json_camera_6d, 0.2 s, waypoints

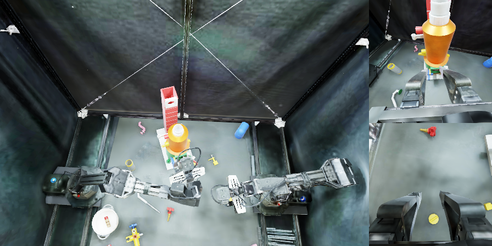R 167 335 1006, -50 45 73, -16 -89 44, 28. L -19 166 1021, -28 -56 78, 96 -25 16, 30. Camera 1226, 4 -44 -90
{"right": {"position": [0.167, 0.335, 1.006], "rotation": [-0.848, -0.101, -0.520, -0.162, -0.886, 0.435], "gripper": 0.028}, "left": {"position": [-0.019, 0.166, 1.021], "rotation": [-0.104, -0.793, -0.600, 0.955, -0.248, 0.162], "gripper": 0.030}}

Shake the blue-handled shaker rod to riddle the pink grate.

{"right": {"position": [0.167, 0.335, 1.006], "rotation": [-0.848, -0.100, -0.521, -0.163, -0.885, 0.435], "gripper": 0.029}, "left": {"position": [-0.029, 0.185, 1.052], "rotation": [-0.129, -0.846, -0.517, 0.955, -0.246, 0.165], "gripper": 0.029}}
